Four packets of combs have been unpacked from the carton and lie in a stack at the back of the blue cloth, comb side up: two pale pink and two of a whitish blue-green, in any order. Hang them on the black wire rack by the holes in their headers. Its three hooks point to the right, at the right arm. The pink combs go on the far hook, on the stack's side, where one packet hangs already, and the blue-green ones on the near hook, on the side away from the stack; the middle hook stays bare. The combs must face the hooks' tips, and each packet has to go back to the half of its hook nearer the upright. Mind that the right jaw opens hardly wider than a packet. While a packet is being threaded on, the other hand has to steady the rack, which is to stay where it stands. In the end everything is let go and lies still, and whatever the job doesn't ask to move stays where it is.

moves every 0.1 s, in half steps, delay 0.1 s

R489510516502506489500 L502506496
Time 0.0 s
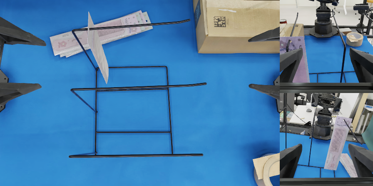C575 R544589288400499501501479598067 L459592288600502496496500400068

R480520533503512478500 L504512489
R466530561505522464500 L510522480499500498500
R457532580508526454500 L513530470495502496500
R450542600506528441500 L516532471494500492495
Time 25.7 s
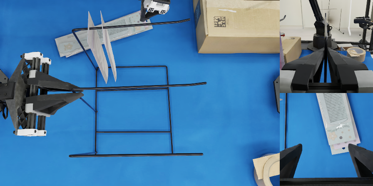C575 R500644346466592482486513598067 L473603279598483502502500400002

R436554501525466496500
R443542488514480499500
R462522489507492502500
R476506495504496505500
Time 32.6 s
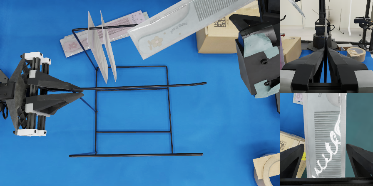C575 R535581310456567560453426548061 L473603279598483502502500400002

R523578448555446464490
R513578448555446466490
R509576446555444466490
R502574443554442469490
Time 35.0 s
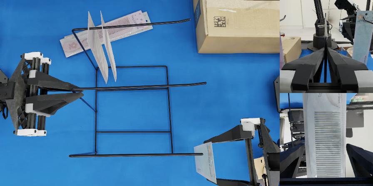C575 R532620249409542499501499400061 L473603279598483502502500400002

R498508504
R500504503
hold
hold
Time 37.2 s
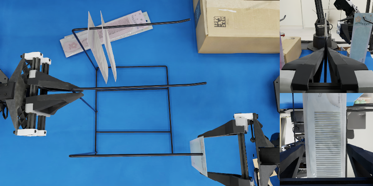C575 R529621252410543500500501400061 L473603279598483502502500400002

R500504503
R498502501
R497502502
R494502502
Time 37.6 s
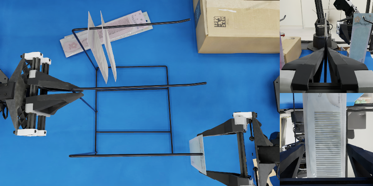C575 R529621252410543500500501400061 L473603279598483502502500400002

R496504501
R494502499
R494502499
R492500499
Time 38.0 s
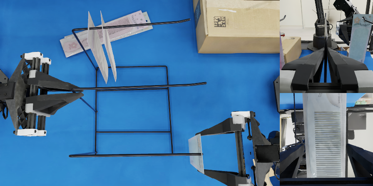C575 R528622253410543500500501400061 L473603279598483502502500400002

R490500500
R492502499
R494500499
R496498498
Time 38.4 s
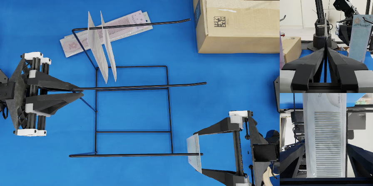C575 R527622253410543500500502400061 L473603279598483502502500400002

R496500498
hold
hold
hold
hold
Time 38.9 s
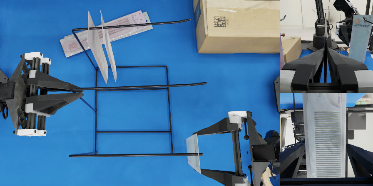C575 R527622253410543500500501400061 L473603279598483502502500400002

hold
R490500497
R480504497
R472504496
R466502498
R455498496502498506490
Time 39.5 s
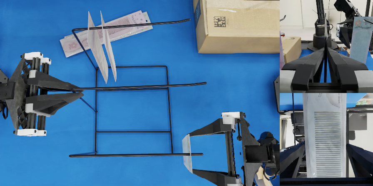C575 R524623253410543501499501400061 L473603279598483502502500400002

R445494496502498509490
R434494499501498512490
R427494500501498514490
R424494499502498516490
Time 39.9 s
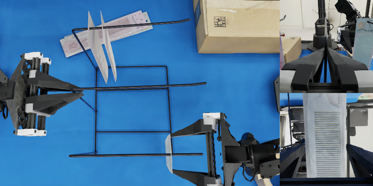C575 R513623252408539501499500400061 L473603279598483502502500400002

R423494500504498515490
R424492502503498510490
R424492499502498506490
R427492500
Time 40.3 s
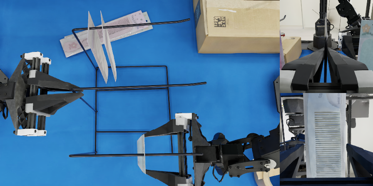C575 R500623252405532500500500400061 L473603279598483502502500400002

R427492500
R442494499
R454492502
R476492501
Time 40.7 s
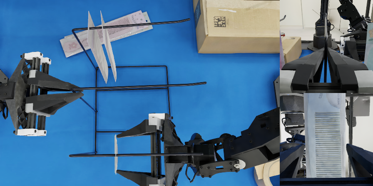C575 R488622252405532500500500400061 L473603279598483502502500400002

R490494500
R498496501
R501496502
R501494502
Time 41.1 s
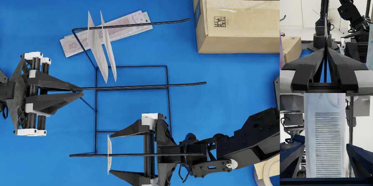C575 R486622252405532500500500400061 L473603279598483502502500400002

R501494502
R501496502
R501494502
R502496499
R501496502
R502496499
R502496499
R502496499
hold
R502498499500500500514
R500496500501500502508
R500496500500500500506
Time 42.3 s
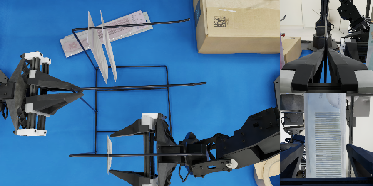C575 R486622253405532500500501400064 L473603279598483502502500400002

R500496500
R500496500
hold
R523498500
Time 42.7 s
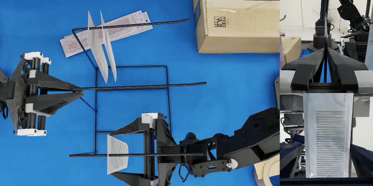C575 R486622253405532500500501400067 L473603279598483502502500400002

R547502502497502500500
R581512512490508493500
R605522514482514486500
R622534533470526480500
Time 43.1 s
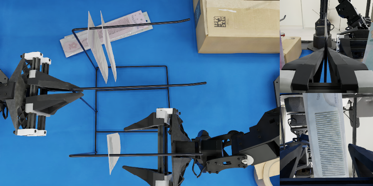C575 R495622256406534503496497400067 L473603279598483502502500400002

R628540554462534476500
R620542573455544474500
R610540583451550474500
R591530584446554478500
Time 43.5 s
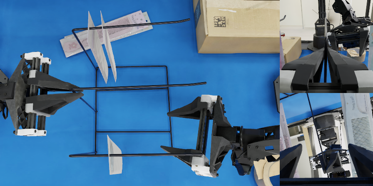C575 R515626266413547513473475407067 L473603279598483502502500400002

R578524591446558481500
R561512592446560488500
R554506585445560494500
R543498580445560496500
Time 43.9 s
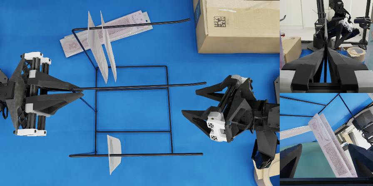C575 R528626281423559524442452434067 L473603279598483502502500400002

R537494580446560498500
R526486575447562502500
R515476574448562507500
R503470570446562508500
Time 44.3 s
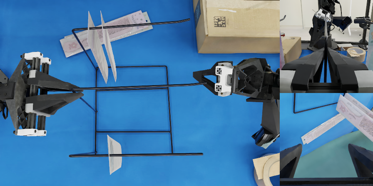C575 R535623296433567531426437477067 L473603279598483502502500400002

R497464572446562508500
R484464575445562506500
R474464575445562504500
R454474579443560500500
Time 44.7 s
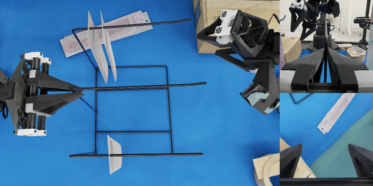C575 R536615310442575533429434526067 L473603279598483502502500400002

R441484582440556497500
R421504592437550492500
R404518599436546491500
R397546600440538490500
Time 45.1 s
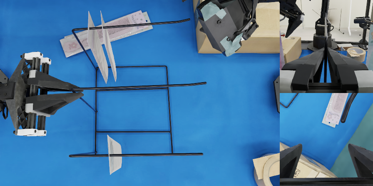C575 R526613326455586523443453567067 L473603279598483502502500400002

R396566595447532490500
R402590583454524489500
R408602574460520490500
R414616559468516491500
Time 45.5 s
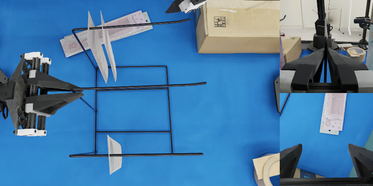C575 R511625342465594503454480587067 L473603279598483502502500400002

R420624550471514492500
R428616527478512494500
R436604511484510495500
R445576496490508497500
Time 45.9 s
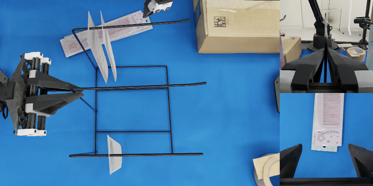C575 R500646350472595491460497591067 L473603279598483502502500400002

R451554484494504499500
R463526480
R472512483
R480502490
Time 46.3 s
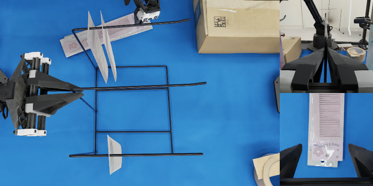C575 R495655350474596488461501592067 L473603279598483502502500400002

R484500495
R485500494
R485500494
R488500494
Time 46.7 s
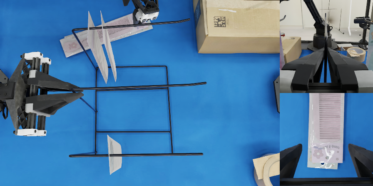C575 R494655349473596489462500592067 L473603279598483502502500400002

R491500494
R496500498
hold
hold
